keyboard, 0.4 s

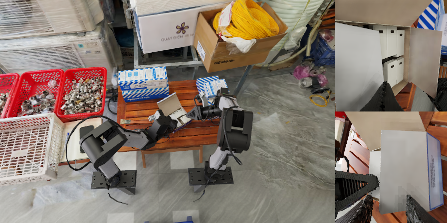R 108 892 459, -79 59 13, 59 71 39, 35. L 35 921 437, 54 54 64, 47 -83 31, 0. Camera 983, -1 88 48, 100 1 0

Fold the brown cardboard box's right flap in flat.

R> a28 f13 s16 i3 q1 l8 L> a5 r16 w3 i1 e1 j2
